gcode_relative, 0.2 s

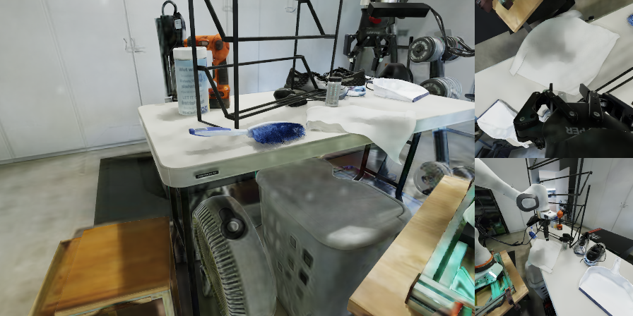R 212 429 151, 4 6 -100, -77 64 1, 67. Camera -636 51 253, 59 68 -43, 75 -66 -1

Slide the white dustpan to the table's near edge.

G91 G1 X29.1 Y0.8 Z1.6 A-0.2 B0.1 C4.4 S65.1
